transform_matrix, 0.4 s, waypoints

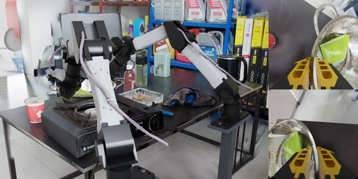R 607 -157 71, 57 43 -70, 26 -90 -34, 13. L 529 73 68, 52 -13 -84, 27 -91 31, 10. Camera -439 720 436, 65 -70 -29, -73 -68 0
right matrix: 0.777 0.262 0.573 0.607 -0.010 -0.904 0.427 -0.157 0.630 -0.338 -0.699 0.071; gripper: 0.013
left matrix: 0.810 0.272 0.519 0.529 0.391 -0.911 -0.133 0.073 0.436 0.311 -0.844 0.068; gripper: 0.010

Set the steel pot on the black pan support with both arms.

right matrix: 0.776 0.257 0.576 0.607 -0.008 -0.909 0.417 -0.157 0.631 -0.328 -0.703 0.111; gripper: 0.000
left matrix: 0.806 0.288 0.517 0.529 0.405 -0.905 -0.128 0.073 0.431 0.313 -0.846 0.108; gripper: 0.000
